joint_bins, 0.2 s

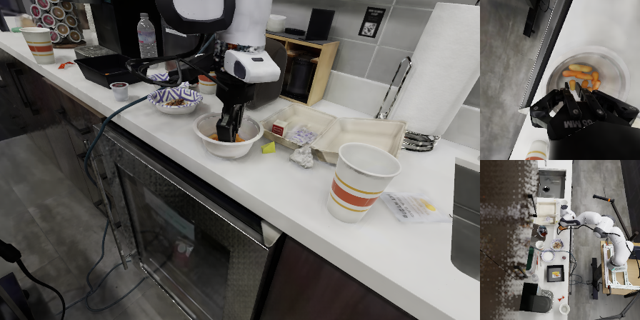R joints -31 37 -5 -93 5 129 26, 561 -395 15, -2 2 -100, 90 43 -1, 23. Camera 207 -687 304, 66 48 -58, 64 -76 10

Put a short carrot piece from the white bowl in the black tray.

129 129 128 130 127 127 129 60
